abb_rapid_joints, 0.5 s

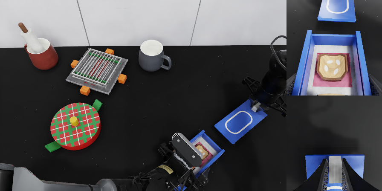R joints -10 107 -75 -7 58 49, 367 -385 49, 9 -14 -99, -80 -60 1, 14. L joints -76 117 -66 -70 -22 56, 207 -171 41, 52 -63 -57, -78 -63 0, 80. Camera 16 -37 628, 56 0 -83, 1 -100 0
T_ROB_R: MoveAbsJ [-9.7,106.5,-74.8,-7.4,57.6,48.8], vmax, fine, tool0;
T_ROB_R: g_MoveTo 13.8;
T_ROB_L: MoveAbsJ [-76.3,116.7,-65.9,-69.9,-22.3,55.5], vmax, fine, tool0;
T_ROB_L: g_MoveTo 79.9;

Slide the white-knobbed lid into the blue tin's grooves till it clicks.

T_ROB_R: MoveAbsJ [-5.6,102.9,-72.1,-7.5,58.3,51.0], vmax, fine, tool0;
T_ROB_R: g_MoveTo 0.0;
T_ROB_L: g_MoveTo 72.2;
